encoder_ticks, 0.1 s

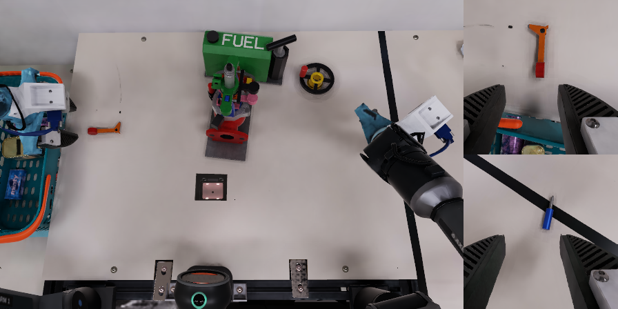R joints 12 87 -46 -43 44 98, 325 -330 81, 39 -40 -83, -80 -59 -9, 52. L joints 20 107 -77 -22 64 114, 369 337 68, 14 -30 -94, -99 -12 -11, 52. Camera 106 -15 709, 28 1 -96, 0 -100 -1
2182,3034,1522,1553,2547,3162,52,2271,3266,1170,1798,2781,3350,52

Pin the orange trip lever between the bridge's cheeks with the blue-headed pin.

2175,3086,1473,1580,2602,3177,52,2271,3266,1170,1798,2781,3350,53
